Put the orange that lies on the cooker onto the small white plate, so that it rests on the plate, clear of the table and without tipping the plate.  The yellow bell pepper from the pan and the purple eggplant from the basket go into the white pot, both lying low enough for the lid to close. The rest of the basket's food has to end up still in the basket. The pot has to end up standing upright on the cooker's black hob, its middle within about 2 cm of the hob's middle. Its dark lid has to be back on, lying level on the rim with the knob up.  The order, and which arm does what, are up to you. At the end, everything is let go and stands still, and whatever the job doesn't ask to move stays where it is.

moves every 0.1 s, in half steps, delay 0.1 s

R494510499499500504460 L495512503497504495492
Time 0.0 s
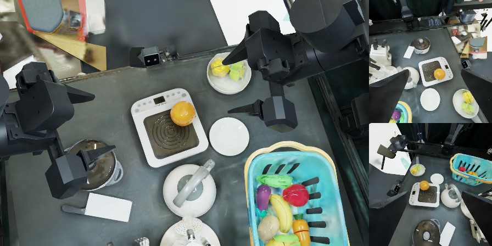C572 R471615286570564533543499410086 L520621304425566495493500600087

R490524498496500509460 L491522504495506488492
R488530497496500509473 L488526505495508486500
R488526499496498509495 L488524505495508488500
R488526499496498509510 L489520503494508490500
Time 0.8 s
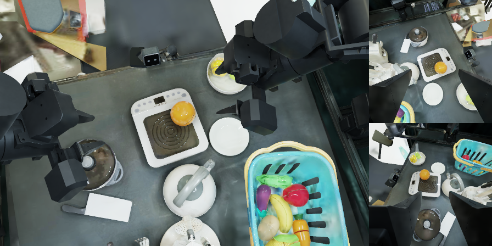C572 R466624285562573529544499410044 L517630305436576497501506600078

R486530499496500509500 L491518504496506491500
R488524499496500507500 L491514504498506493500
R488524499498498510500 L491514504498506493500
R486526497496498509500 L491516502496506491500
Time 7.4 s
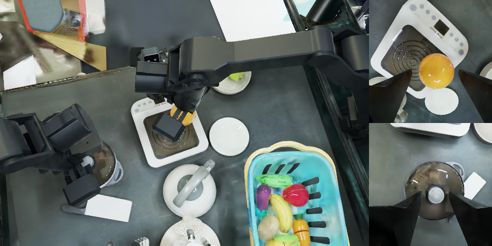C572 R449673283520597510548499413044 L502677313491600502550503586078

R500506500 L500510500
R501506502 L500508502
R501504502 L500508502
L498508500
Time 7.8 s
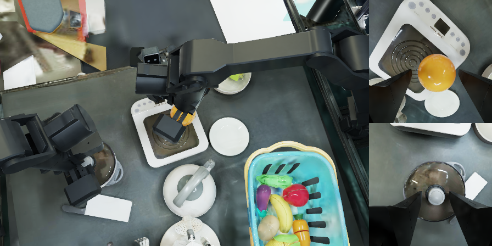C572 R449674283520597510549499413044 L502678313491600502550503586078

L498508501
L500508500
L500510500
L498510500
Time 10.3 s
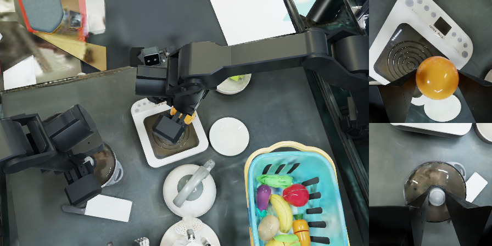C572 R449675283520598510549499413023 L501681313491600502550503586056

R493464502 L516468494
R491478502 L523490489
R489484501 L528504488
R489482501500502500500 L530504489
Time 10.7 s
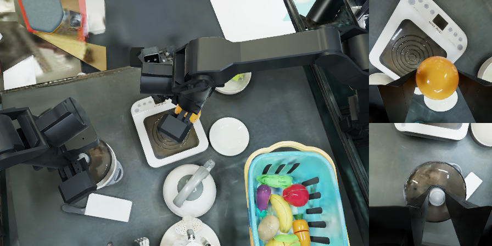C572 R448669283520598510549499413023 L504676312491600502550503587056

R489482503 L529502491
R489482503 L529502491
R491484502500502500500 L525502492
R487488503 L525504492
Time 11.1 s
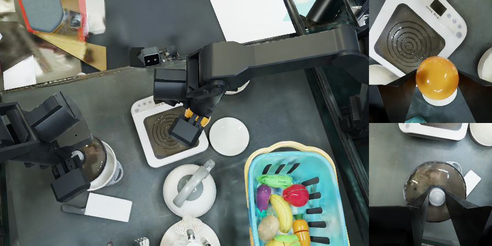C572 R446665284520598510548499412023 L510676310491600502550502587056

R483488504 L527504490
R480488505500502500500 L528506488
R480488505 L528506488500502500500
R480488505500502502500 L527506490
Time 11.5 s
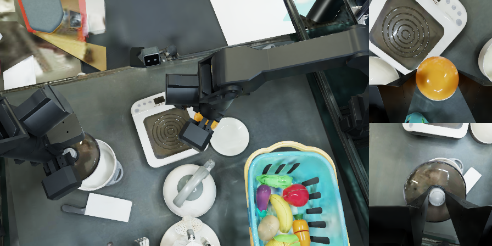C572 R443663285520598510548499412023 L515677309491600502550502587056

R480488505 L527504490
R482488506500502500500 L529506491
R486494505 L520504493
R486492505 L518506494
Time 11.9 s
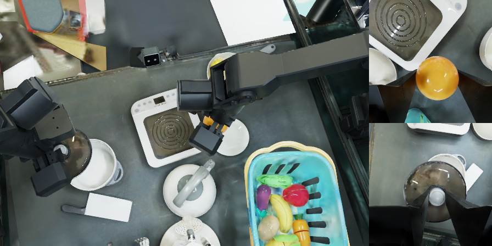C572 R439661286519598509547499412023 L521678307491600502551502586056

R480490505 L520510493
R478488507 L527512492
R478488507 L527512490
R478488505 L525512490
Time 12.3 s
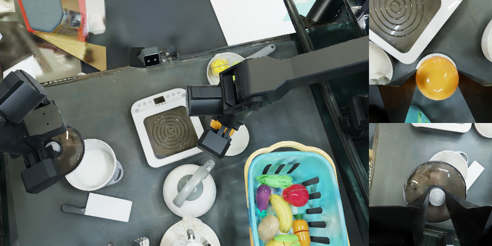C572 R435659287519598509546499411023 L526680305491600502551502586056

R478486505502502500500 L525514490498498500500
R483490504 L522510493
R482490506 L511512497
R480490505 L503512497
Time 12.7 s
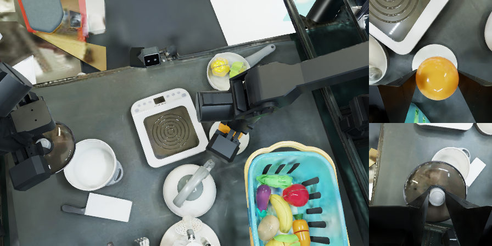C572 R431656288519598509546499411023 L530682304491600502550503586056

R478488505 L500514498
R480490505 L500514498
R483490504 L500512498
R484490504500498500500 L502512500
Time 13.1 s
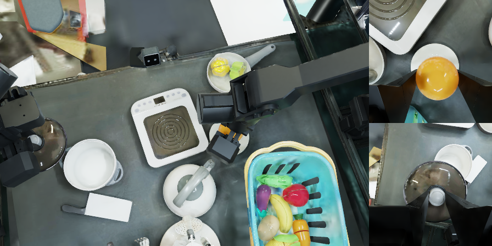C572 R427654289520598509546499411023 L530684303491600502550503586056

R486492505 L502510500
R489494503 L502510500
R491496502 L500506498
R491494502 L502506499
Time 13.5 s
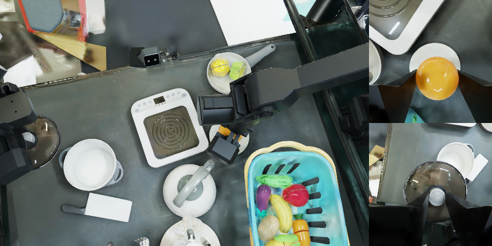C572 R424653290519598509547499412023 L530686303491600502550503586056

R491494502 L502506500
R491494504 L500504500
R491496502 L500502498
R493496502500498500500 L500502498
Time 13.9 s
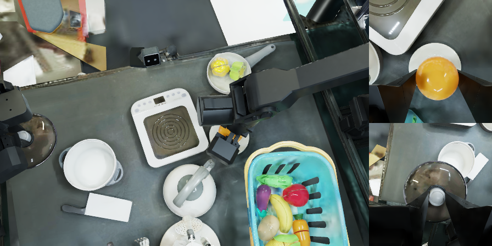C572 R423652291520598509547499412023 L530687303491600502550503586056

R494496500 L500504500
R493496502 L500504500
R491496502 L502504500
R491494502
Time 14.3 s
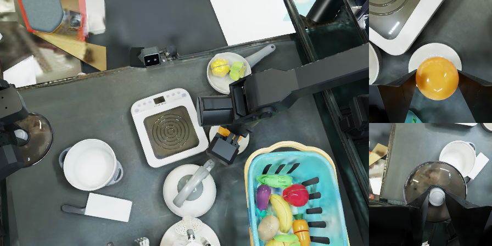C572 R422651291519598510548499412023 L530687303491600502550503586056

R493494502 L500504498
R493494502
R491496502500498500500 L500504500
R494496500
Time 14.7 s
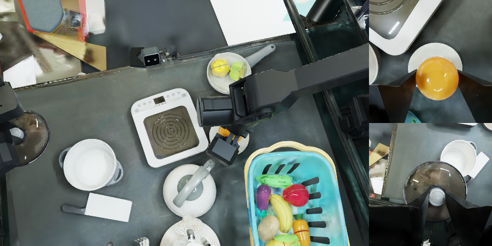C572 R420650292520598510548499412023 L530688303491600502550503586056

R496498499
R500500500
hold
hold
L500500500502500499519
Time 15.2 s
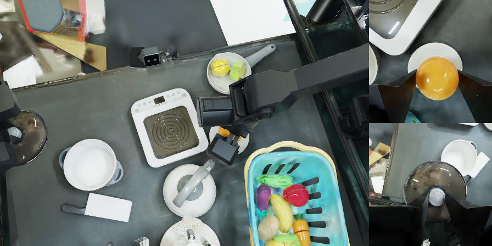C572 R419649292520598510549499413023 L530688303491600502550503586056

L500500500500500500519
L500500500500500500512
hold
hold
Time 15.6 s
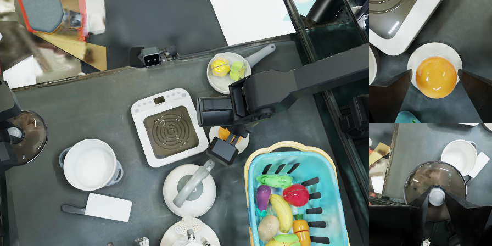C572 R419649292520598510549499413023 L531688304491600502550503586075

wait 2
L502476499
L505454497
L495430497499502504495
L486420497499504504495
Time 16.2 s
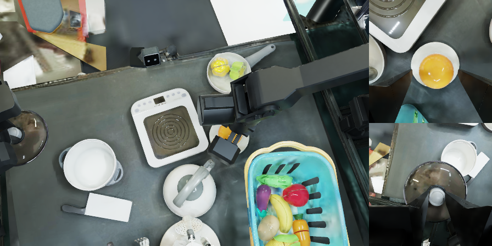C572 R419650292520598510549499413023 L531684303491600502550503587075

L477442494499504506490
L475474494500504506490
L472490495500504506490
L472490495499504506490
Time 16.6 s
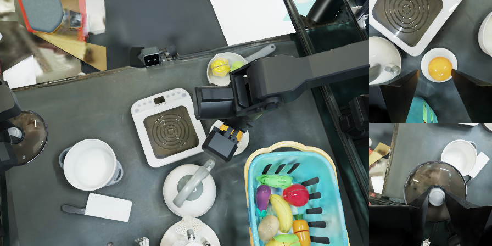C572 R419650292520598510548499413023 L527673302488599502552505585054

L472490495499506504490
L472490495499506504490
L470490495499504506490
L480494497501502504490
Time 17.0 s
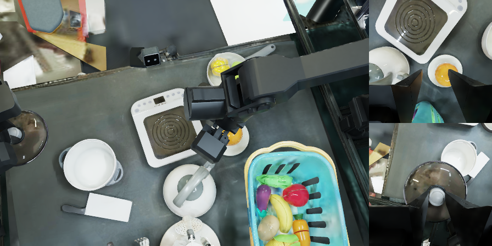C572 R419650292520598510548499413023 L521671301484599502555507583042

L480496497501504504500
L474500496499504506500
L468500494499506506500
L468500494499506506500
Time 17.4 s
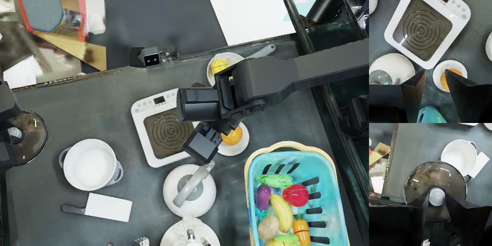C572 R419650292520598510548499413023 L515670300480598502556509582032

L470500497499506506500
L470498497499504506500
L470500495499504506500
L474498496499504506500
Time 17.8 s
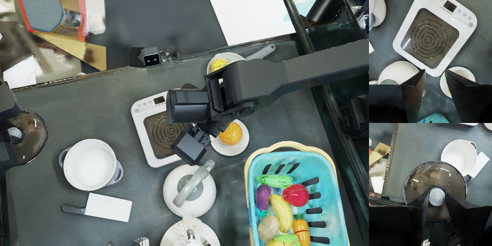C572 R419650292520598510548499413023 L509670299477597502559512580032

L474500496499504506500
L472498495499506506500
L470498495499506506500
L470500495499506506500
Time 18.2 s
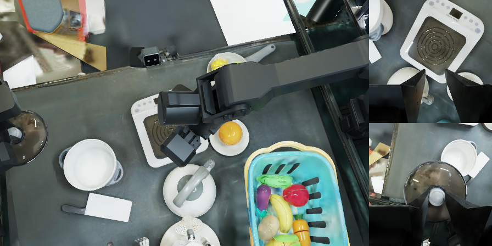C572 R419650292520598510548499413023 L504670298473596502561516578032

L470500497499506506500
L468498494499504506500
L470498497499504506500
L476500496499504506500
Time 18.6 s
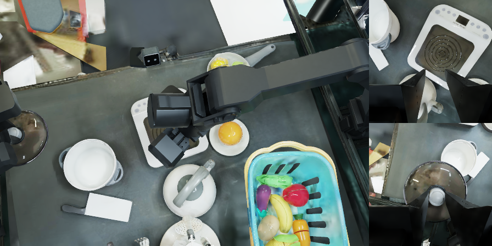C572 R419650292520598510548499413023 L498670297469595502563519576032

L474500496499504506500
L470500495499506506500
L468500494499506506500
L470502495499506506500
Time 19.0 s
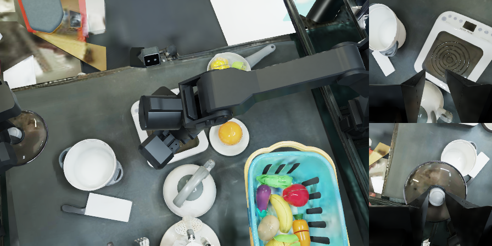C572 R419650292520598510548499413023 L493670296465594502564522573032

L470500497497504505500
L470500497497504505500
L470500495499506506500
L477500494499504504500
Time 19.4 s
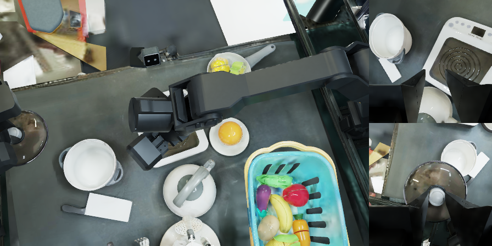C572 R419650292520598510548499413023 L487671295462592502566525571032

L476500496497504505500
L470500497497506505500
L470502497497506505500
L470500495499506506500
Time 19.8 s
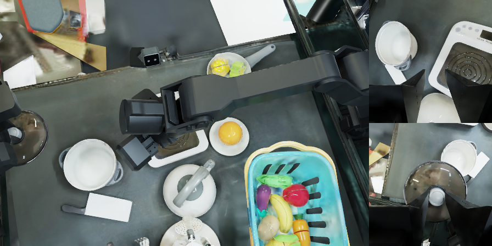C572 R419650292520598510548499413023 L481671294458591502567529568032

L472502495499504506500
L473502493497504505500
L476502498497504505500
L478500499499504506500
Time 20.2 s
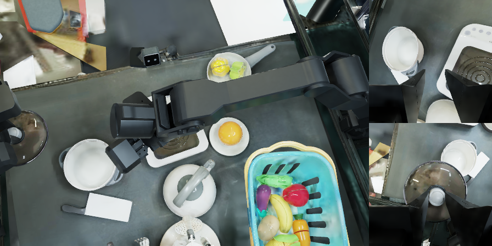C572 R419650292520598510548499413023 L476671293455589502568532566032

L482500498
L484502496500504502500
L484502496498504501500
L486504497498502501500
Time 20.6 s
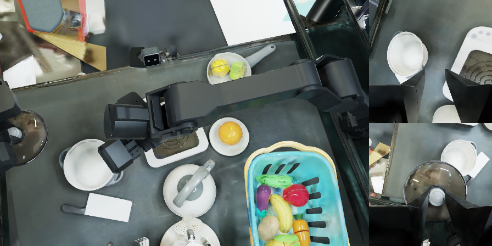C572 R419650292520598510548499413023 L472671292453588502568535564032

L486500499499502504500
L486500497
L488502499500502502500
L490502499498502501500
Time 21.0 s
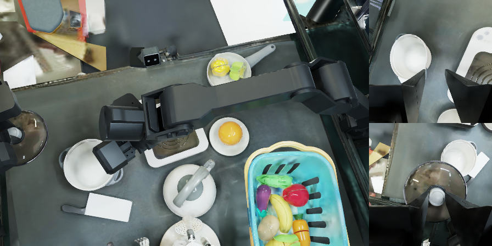C572 R419650292520598510548499413023 L470672292451587502568537563032

L492502498
L490502499500502502500
L490502498
L492502498498502501500
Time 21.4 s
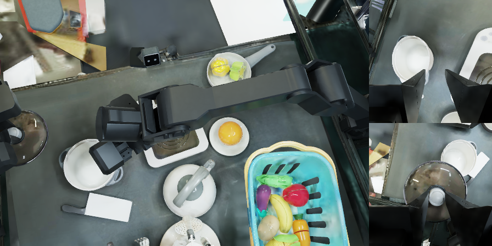C572 R419650292520598510548499413023 L467672292450587502569538562032

L492500500
L492502498500502502500
L490502499
L490502498500502502500
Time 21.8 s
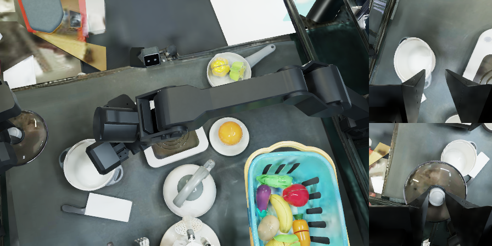C572 R419650292520598510548499413023 L466672291449586502569539561032

L490502498
L496502499
hold
hold
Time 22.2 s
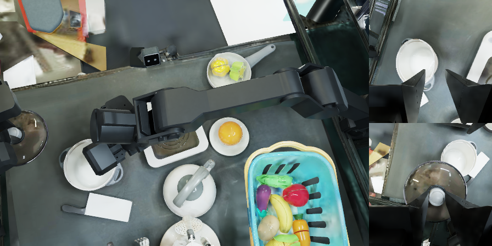C572 R419650292520598510548499413023 L464672291448586503569540560032

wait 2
L494510500
L489516501
L487520503
L487518501
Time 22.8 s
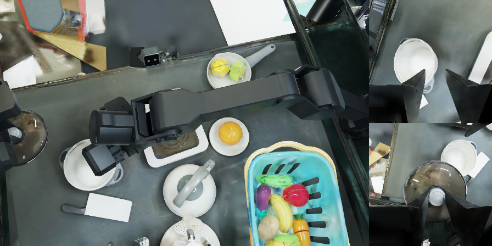C572 R419650292520598510548499413023 L463674291449586503569540560032

L491512502
L492510500
L492510500
L492512500
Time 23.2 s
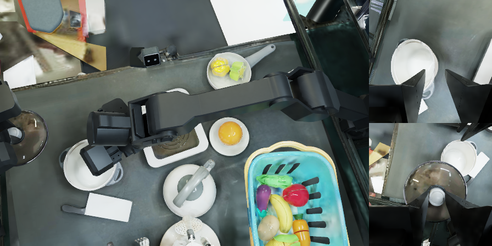C572 R419650292520598510548499413023 L461677292449586503569540560032

L492510500
L492510500
L494508500
L496506501
